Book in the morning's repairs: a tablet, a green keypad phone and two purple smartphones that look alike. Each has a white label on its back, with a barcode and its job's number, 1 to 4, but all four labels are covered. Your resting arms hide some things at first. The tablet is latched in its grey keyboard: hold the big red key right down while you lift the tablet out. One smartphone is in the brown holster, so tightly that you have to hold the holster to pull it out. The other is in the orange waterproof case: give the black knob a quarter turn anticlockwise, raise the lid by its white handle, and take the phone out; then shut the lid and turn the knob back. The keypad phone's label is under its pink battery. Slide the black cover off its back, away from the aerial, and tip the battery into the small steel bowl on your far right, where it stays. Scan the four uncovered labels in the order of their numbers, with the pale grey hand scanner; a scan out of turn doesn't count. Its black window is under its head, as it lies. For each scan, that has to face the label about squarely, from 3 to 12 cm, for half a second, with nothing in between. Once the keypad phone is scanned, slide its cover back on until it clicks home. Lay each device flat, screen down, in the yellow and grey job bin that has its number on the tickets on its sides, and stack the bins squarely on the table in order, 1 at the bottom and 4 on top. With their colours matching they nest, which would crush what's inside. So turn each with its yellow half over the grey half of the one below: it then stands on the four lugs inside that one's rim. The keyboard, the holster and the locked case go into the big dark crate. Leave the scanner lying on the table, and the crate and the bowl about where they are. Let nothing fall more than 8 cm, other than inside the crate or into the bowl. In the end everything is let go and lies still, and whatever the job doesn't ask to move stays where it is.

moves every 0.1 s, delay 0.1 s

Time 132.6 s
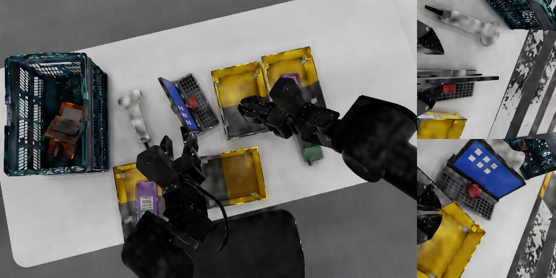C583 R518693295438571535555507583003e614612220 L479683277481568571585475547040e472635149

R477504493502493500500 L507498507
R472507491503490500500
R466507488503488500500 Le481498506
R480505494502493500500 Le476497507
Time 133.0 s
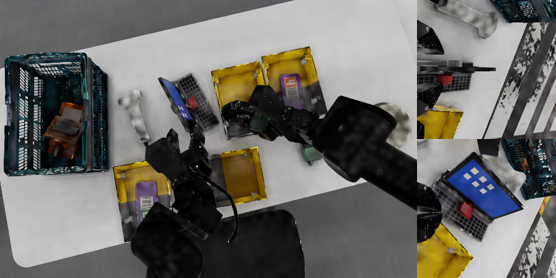C583 R508695292434569529544504590001e607613222 L482682280481568571584474547040e471635153

R485504496501495500500 L499499502
R485505496502495499500
R482504495502495500500
R485503495501495500500 L499501499e477496507
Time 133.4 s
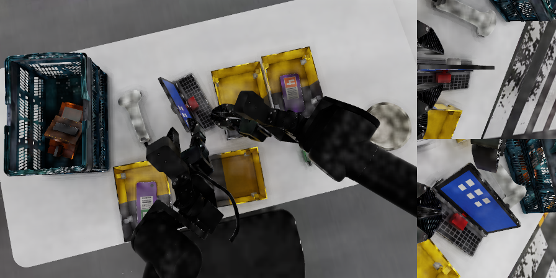C583 R501697290432569526536501593001e602613223 L482681281481567572585475546040e467634154

R489503496501496500500 Le475495508
R490502498501497500500e491504499
R492503497
R492502497500498500500 L500501498
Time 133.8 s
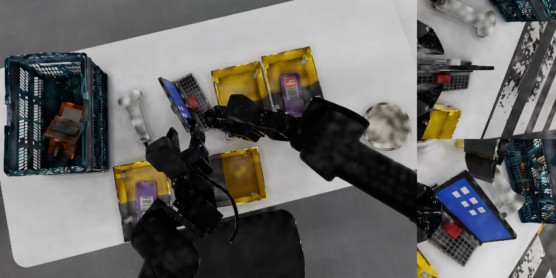C583 R497697289431568523531499595001e598614224 L482681281481567572585475546040e462633156

R493503496 Le483496506
R492502497500498500500 Le482495507
R494501498
R498500500
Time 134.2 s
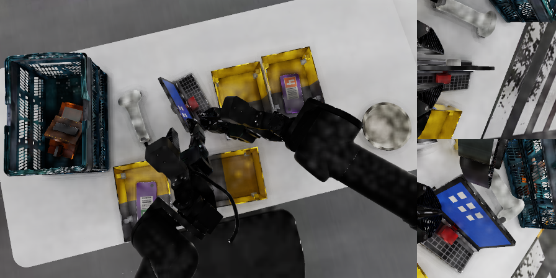C583 R494698288430568522529499596001e596615224 L482681280481567572585475546040e458632157

hold
hold
hold
hold
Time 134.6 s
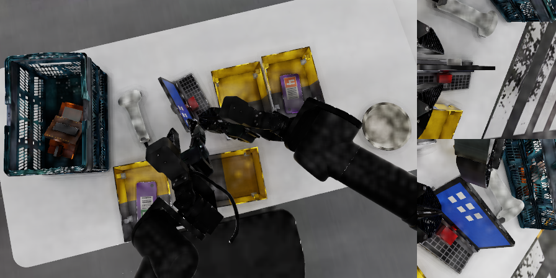C583 R494698288430568521529500596001e596615224 L482682280481567572585474547040e458632157

hold
hold
hold
L497511510
L494522520
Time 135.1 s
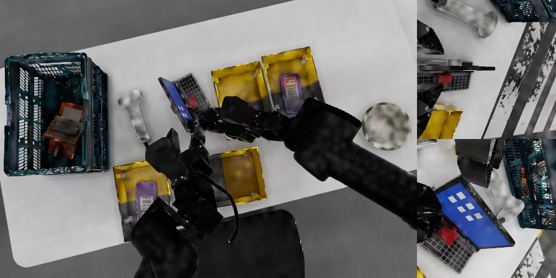C583 R494698288430568521529499596001e596615224 L481682281481567572585474547040e458632158

L496517515
L497514514
L498517518e500495520
L496516516e497494520
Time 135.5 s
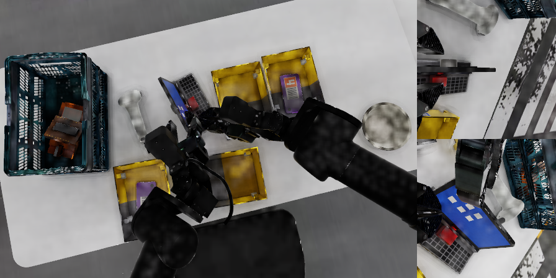C583 R494698288430568521529499596001e596615224 L479690287481567571584474547040e459631163

L496511512
L499505506500499500460
L502501502500499500460
L502499501500500500471
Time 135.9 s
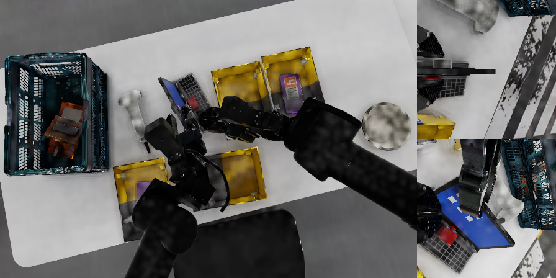C583 R494698288430568521529499596001e596615224 L478694291480567571584475548021e459630168

L501500501500500500490
L500500500500500500492
L500500500500500500492
L501500500500500500492
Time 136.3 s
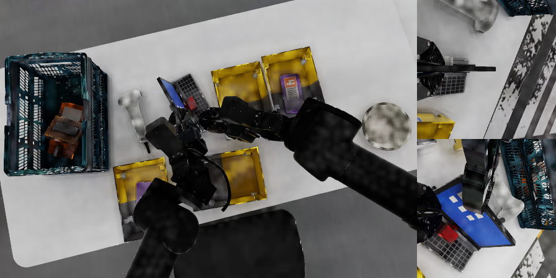C583 R494698288430568521529499596001e596615224 L478693292480567571584475548009e459630168

L500498495
L499496490
L498497485e485500489
L498498484e484499489
L499499488
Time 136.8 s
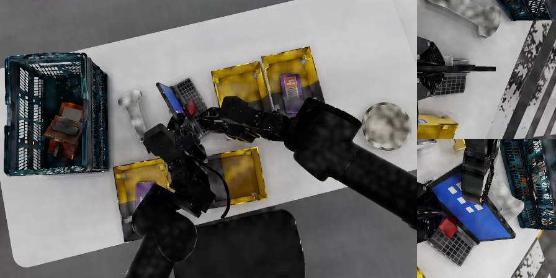C583 R494698288430568521529499596001e596615224 L478693287480568571584475548009e457630165

L501499490
L500499491
L500499491
L499499492
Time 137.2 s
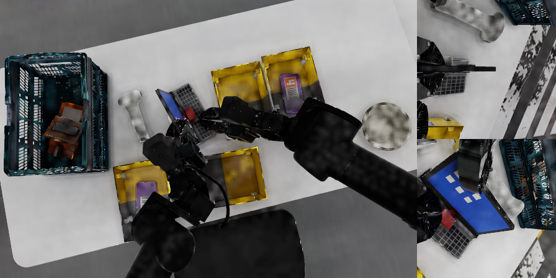C583 R494698288430568521529499596001e596615224 L477693283480567571584475548009e454630162

L499499493
L499501494
L500503495
L500502497e494498500
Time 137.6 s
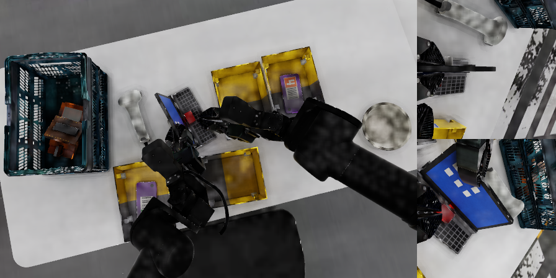C583 R494698288430568521529499596001e596615224 L477693280480567571584475548009e453630160

Le494498501
hold
hold
hold
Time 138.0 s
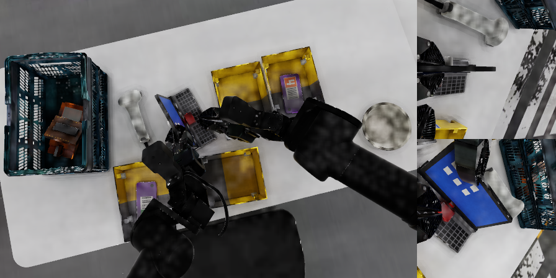C583 R494698288430568521529499596001e594615224 L477693280480567571584475548009e452630160

R488508503
R479515506500499500500
R478516505
R488513506
R492511504
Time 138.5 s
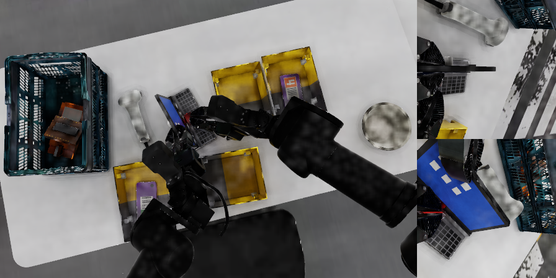C583 R487703289430568520527500596001e584615225 L477693280480567571584475548009e452630160

R492511503
R493510503
R498508502
R501508501
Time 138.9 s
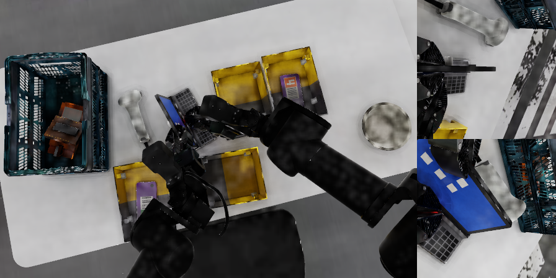C583 R483707290430568521528500596001e576615224 L477693280480567571584475548009e452630160

R502508500
R501508499
R502510499
R502511498
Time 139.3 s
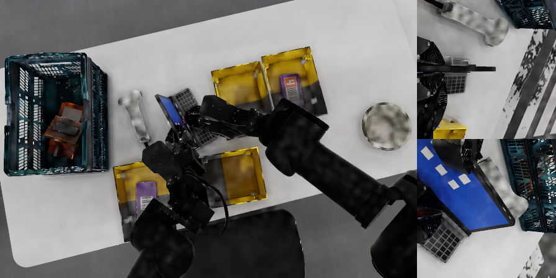C583 R483709291429568521528499596001e573614224 L477693280480567571584475548009e452630160

R502508497500499499505
R503508496499500499505
R504508495
R504507495
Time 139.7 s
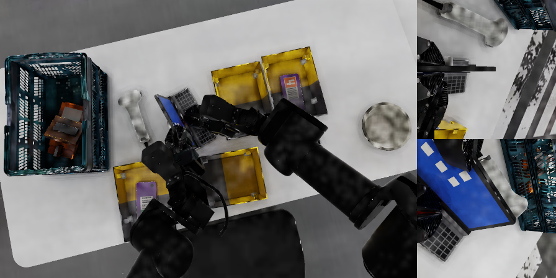C583 R482709292429567521527499596001e569614224 L477693280480567571584475548009e452630160

R504507495
R504507494
R504507495
R504508495
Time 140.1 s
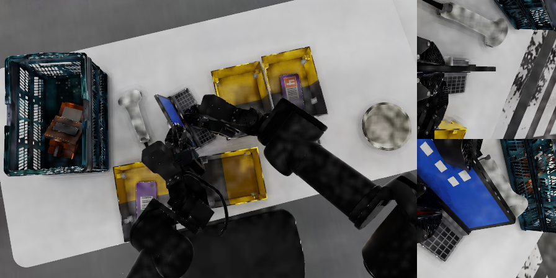C583 R482709292429567522528499596001e569614224 L477693280480567571584475548009e452630160

R504508495
R504507495
R504507494
R504507494
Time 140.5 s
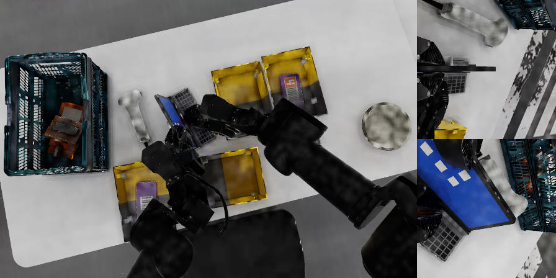C583 R482709292429567522528499596001e569614224 L477693280480567571584475548009e452630160

R504509494
R504510495
R504510495
R505509494
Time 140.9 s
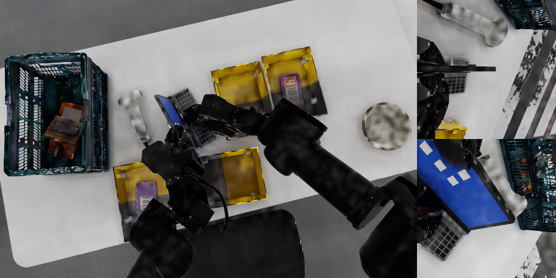C583 R482709293428566522528499596001e568613224 L477693280480567571584475548009e452630160

R505509493
R505509493
R505509493
R505509493
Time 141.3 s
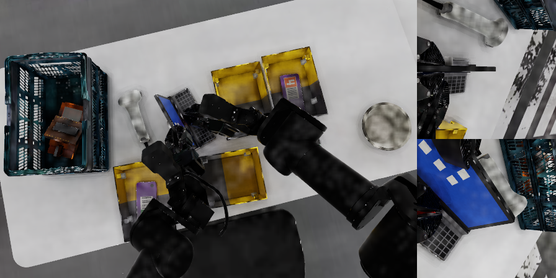C583 R482709293429566522528499596001e568613224 L477693280480567571584475548009e451630160

R505509493
R505509493
R505509493 L500497499
R505509493 L499493499
R505509493 L498490499
R505509493 L498489499
R505509494 L497488500
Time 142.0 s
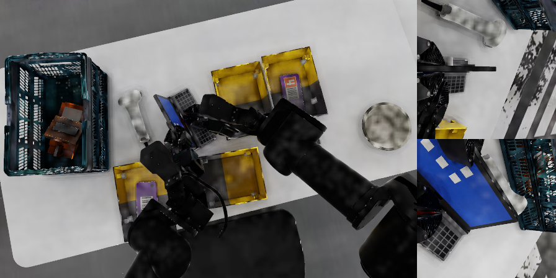C583 R482709292429566522528499596001e568613224 L477691279480568571584475547009e450630159

R505509494 L495488500
R506509494 L493488500
R506509494 L493489500
R505509494 L494493501
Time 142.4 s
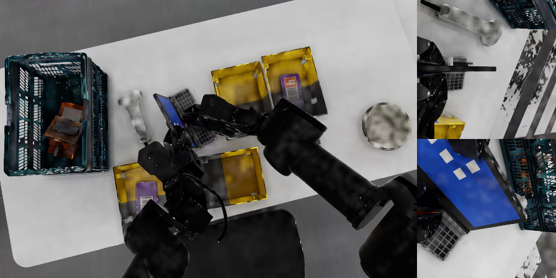C583 R482709292428566522528499596001e568613224 L477688279481568571585475547009e449629159

R505509494 L495496501
R506509494 L495497501
R506509494 L495497501
R505509494 L495498501
R506509494 L495498501
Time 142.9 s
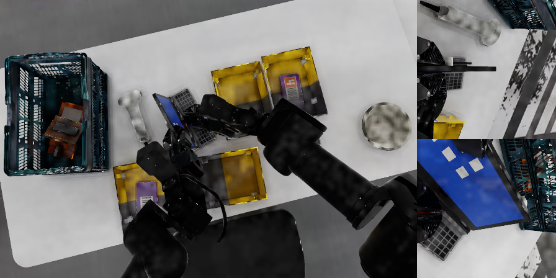C583 R482709292428566522528499596001e568613224 L477687279481568571585474547009e448629159

R506509494 L496498501
R506509494 L498498501
R506509494
R505509494
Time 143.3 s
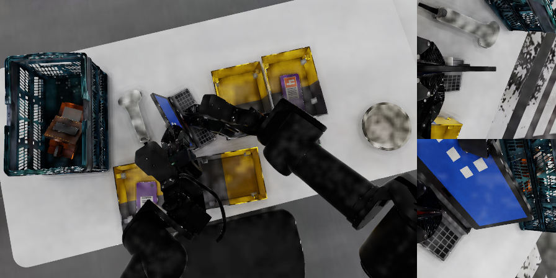C583 R482709292428566522528499596001e569614224 L476687279480567571584475548009e447629158

R505509494
R506499494 L497483498502502502492
R507488494 L494467496503504505492
R513478492500498498500 L497472496504507507492
R517472491500496499500 L502483498505508508492
R518471492500496499500 L504491498505508509492
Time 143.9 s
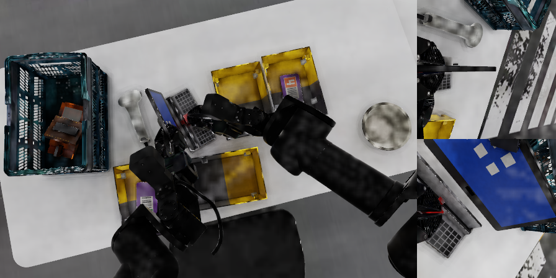C583 R486703290430569520527499596001e581614226 L473677278479562576589480541009e442627157

R511469493501493497500 L505491497505509509492
R503464495502488495500 L504490497505509510492
R499465499502488495500 L503491498505508509492
R501466501502489495500 L505491498505508508492
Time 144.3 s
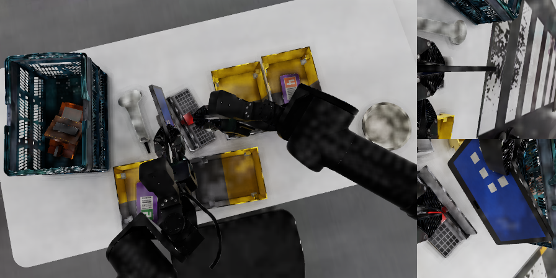C583 R490691287432573512515498599001e593609230 L474672277480553582595490529009e438625155

R503466499502487494500 L504491497505509509492
R502467501502488494500 L504491498505508509492
R501466501502489494500 L503492498505508509492
R502465498502487494500 L504491497505509510492
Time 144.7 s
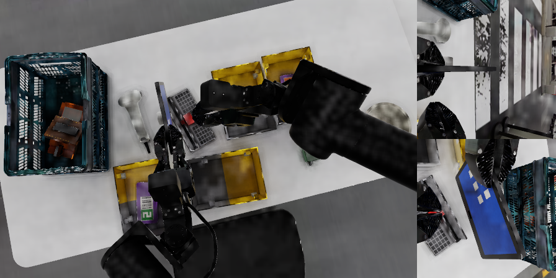C583 R491679286437578501497496600001e594601236 L475668277483544588598501518009e434622154

R502468500502489495500 L503492497505507508492
R504469500502488493500 L505492497506509509492
R505467496502484492500 L505491496507511512492
R506465491503483492500 L504492495506511513492
